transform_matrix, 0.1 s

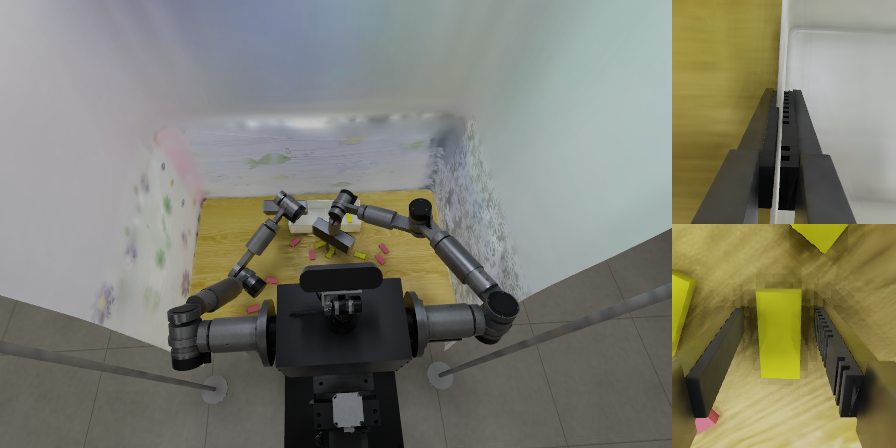R 402 9 20, 3 6 -100, -58 -81 -6, 32. L 556 174 61, 34 1 -94, -3 -100 -2, 2. Camera -182 24 1338, 47 -3 -88, -6 -100 0
right matrix: 0.816 -0.577 0.034 0.402 -0.578 -0.814 0.055 0.009 -0.004 -0.065 -0.998 0.020; gripper: 0.032
left matrix: 0.939 -0.032 0.343 0.556 -0.037 -0.999 0.007 0.174 0.342 -0.019 -0.939 0.061; gripper: 0.002

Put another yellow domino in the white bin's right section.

right matrix: 0.819 -0.573 0.040 0.402 -0.574 -0.817 0.054 0.008 0.002 -0.067 -0.998 0.016; gripper: 0.026
left matrix: 0.939 -0.034 0.341 0.556 -0.039 -0.999 0.008 0.175 0.341 -0.021 -0.940 0.061; gripper: 0.000
